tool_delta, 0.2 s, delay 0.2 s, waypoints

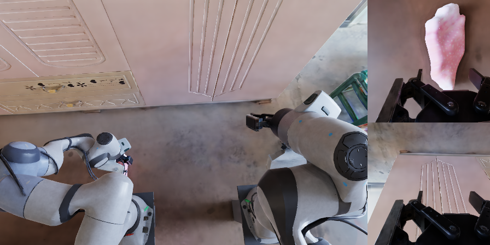R 234 639 232, -4 86 50, -100 0 -8, 88. L -371 1384 210, -1 98 -18, -99 2 16, 88. Camera 1445, -1 95 31, 100 1 0

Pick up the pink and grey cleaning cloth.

L496508523498499502500
